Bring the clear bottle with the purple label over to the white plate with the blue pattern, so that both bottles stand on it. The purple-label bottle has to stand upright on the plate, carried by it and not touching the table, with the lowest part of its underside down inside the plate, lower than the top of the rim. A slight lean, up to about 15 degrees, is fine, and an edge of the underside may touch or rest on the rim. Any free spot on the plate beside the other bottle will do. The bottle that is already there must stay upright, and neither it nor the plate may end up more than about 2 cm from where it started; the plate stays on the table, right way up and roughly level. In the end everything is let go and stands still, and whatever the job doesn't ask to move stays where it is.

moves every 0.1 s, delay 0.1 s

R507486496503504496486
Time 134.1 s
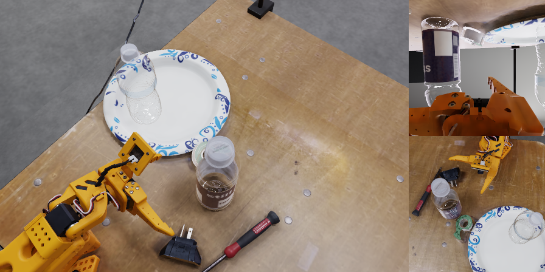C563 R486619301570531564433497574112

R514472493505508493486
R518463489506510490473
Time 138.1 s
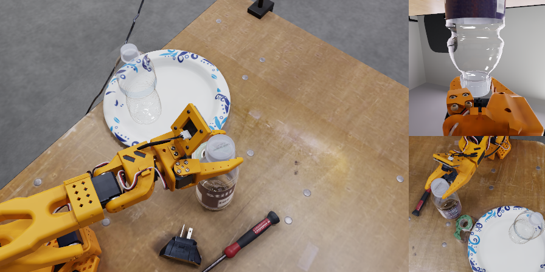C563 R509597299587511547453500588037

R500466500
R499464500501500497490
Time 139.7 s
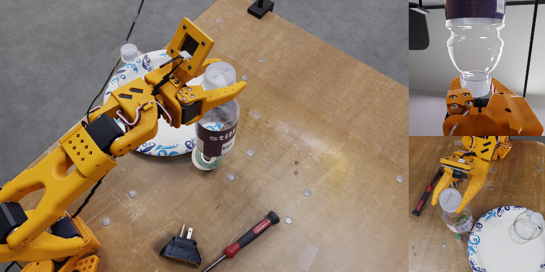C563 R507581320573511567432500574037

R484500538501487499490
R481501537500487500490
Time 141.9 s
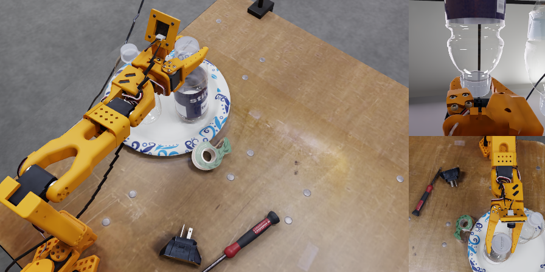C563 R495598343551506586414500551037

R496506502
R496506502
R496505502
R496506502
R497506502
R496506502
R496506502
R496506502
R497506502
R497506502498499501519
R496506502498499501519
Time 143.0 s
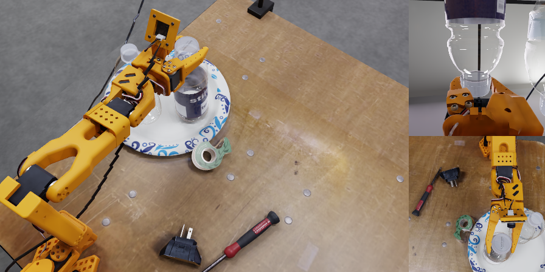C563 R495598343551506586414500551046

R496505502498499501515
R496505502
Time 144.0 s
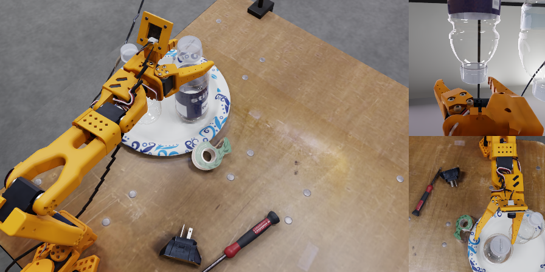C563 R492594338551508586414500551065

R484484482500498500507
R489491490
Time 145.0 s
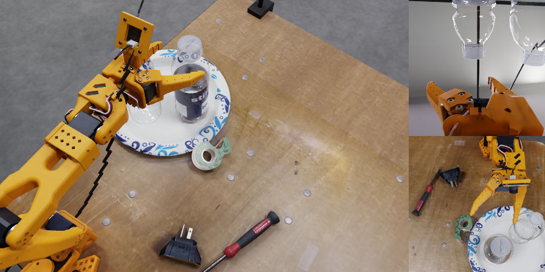C563 R488590333551507586414500551071

R496502501
R497502502
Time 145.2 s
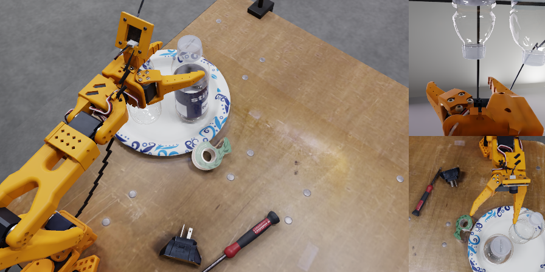C563 R488590333551507586414500551071

R497502502
R497501502
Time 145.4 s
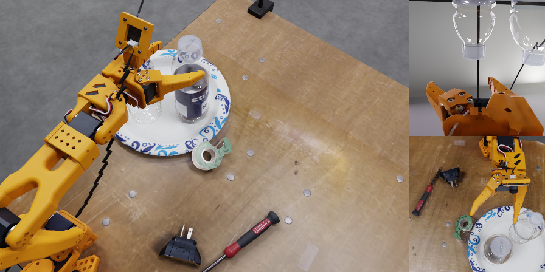C563 R488590333551507586414500551071

R496501501
R496502501
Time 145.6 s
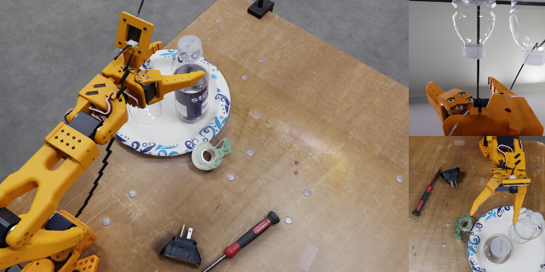C563 R488590333551507586414500551071

R497502502
R497502502
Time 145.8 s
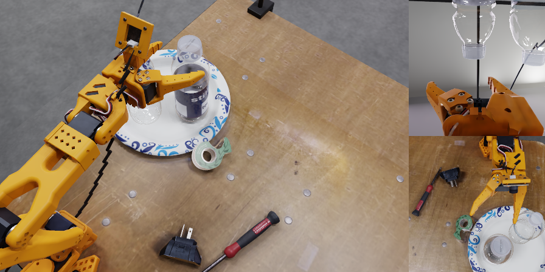C563 R488590333551507586414500551071

R497501502
R497502502
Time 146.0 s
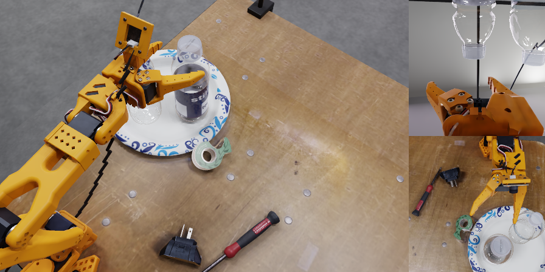C563 R488590333551507586414500551071

R496501502
R496501501
R497502502
R497502502
R497501501
done
